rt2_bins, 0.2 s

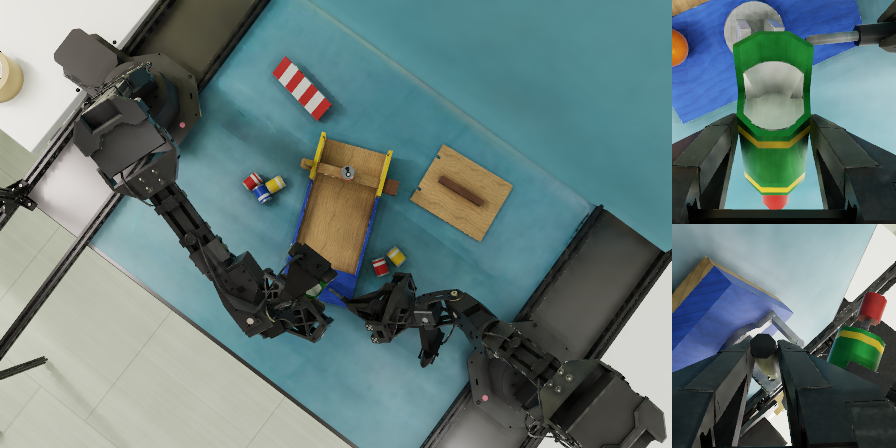R -79 -117 68, -52 64 -56, -73 1 68, 11. L -123 -28 103, 24 -19 -95, -3 -98 19, 33. Camera -27 -23 1068, 5 3 -100, 59 -81 0

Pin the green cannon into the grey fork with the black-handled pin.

0 128 129 128 129 128 127 255 128 128 126 127 128 128 255
